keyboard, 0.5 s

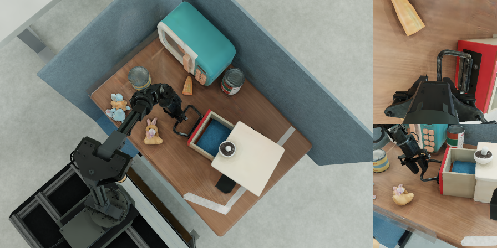R -29 901 178, 28 94 -22, 77 -35 -52, 25. Camera 947, 0 99 17, 100 0 0

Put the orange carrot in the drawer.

> a5 r21 w48 i13 q13 j10 z17
